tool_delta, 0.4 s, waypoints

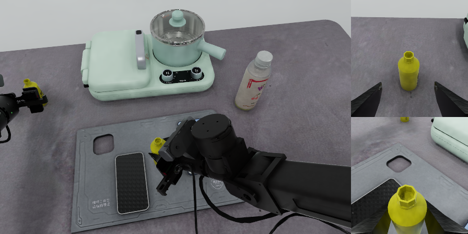R -36 496 262, -72 52 46, 53 0 85, 36. L -391 498 414, -16 51 84, 98 0 19, 61. Camera 607, 0 82 57, 100 0 0

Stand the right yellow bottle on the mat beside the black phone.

R537407562503500498464 L500500500500500500501
